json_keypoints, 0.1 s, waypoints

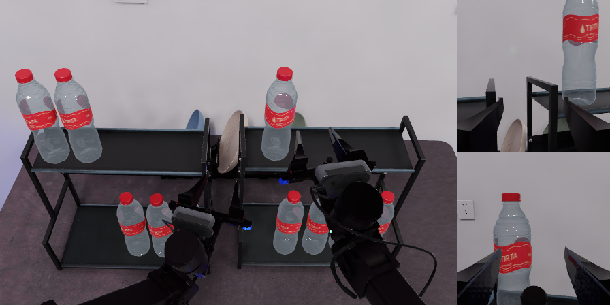R 436 -170 475, 95 19 23, 20 -98 -1, 62. L 432 5 346, 92 -28 27, -29 -96 0, 62. Camera -129 -7 1030, 68 0 -73, 0 -100 1
{"right": {"points": [321.6, -192.7, 447.2, 428.2, -130.1, 475.2, 444.2, -210.0, 474.3]}, "left": {"points": [321.4, 37.8, 313.0, 420.0, -34.7, 346.1, 443.7, 43.7, 345.9]}}

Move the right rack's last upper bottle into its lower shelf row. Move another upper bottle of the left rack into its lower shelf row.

{"right": {"points": [363.3, -156.0, 505.4, 469.4, -92.5, 533.8, 485.8, -173.3, 533.6]}, "left": {"points": [326.4, 117.6, 361.6, 427.5, 48.0, 393.7, 448.7, 127.6, 393.8]}}
